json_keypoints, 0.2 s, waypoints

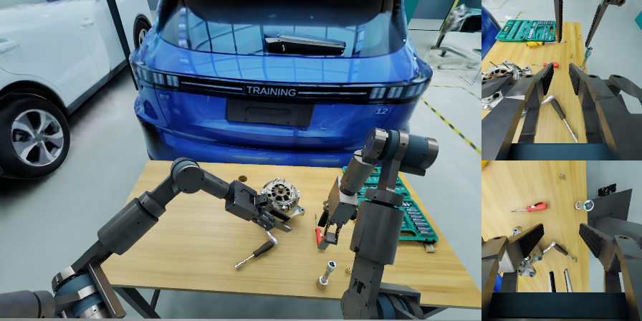R 399 -247 191, 1 3 -100, -97 24 0, 66. L 432 -142 205, -1 -77 -64, -100 0 1, 29. Base. Camera 50 -1 818, 73 0 -68, 0 -100 1
{"right": {"points": [397.8, -250.6, 311.2, 441.1, -257.1, 191.5, 357.7, -236.5, 191.1]}, "left": {"points": [432.5, -48.9, 281.3, 407.1, -141.5, 205.3, 456.1, -141.7, 205.0]}, "base": [0.0, 0.0, 0.000]}

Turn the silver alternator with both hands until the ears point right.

{"right": {"points": [397.8, -250.9, 311.2, 442.0, -257.5, 191.5, 356.9, -236.6, 191.0]}, "left": {"points": [432.4, -48.8, 281.3, 407.0, -141.4, 205.3, 456.2, -141.6, 205.0]}, "base": [9.7, 0.0, 0.000]}
